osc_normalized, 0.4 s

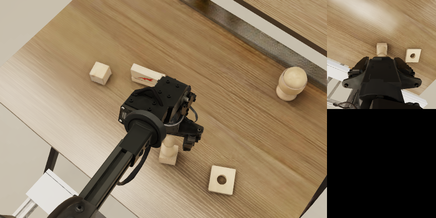R 233 36 107, -1 0 -100, 45 -90 0, 49. Camera 49 -94 749, 31 24 -92, 61 -80 0

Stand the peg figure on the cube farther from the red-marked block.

[0.009, 0.000, 0.080, 0.002, 0.003, -0.004, -0.98]
